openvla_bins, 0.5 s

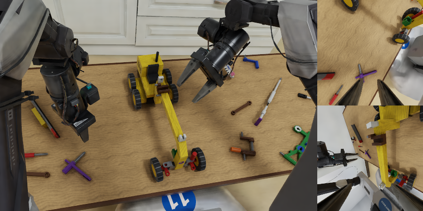R 78 -38 649, -67 74 0, 55 49 67, 76. L -188 71 622, 5 74 67, 70 45 -55, 28. Camera 992, 12 -57 -81

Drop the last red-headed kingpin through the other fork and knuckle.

128 128 128 128 128 128 209 72 126 129 152 191 145 78
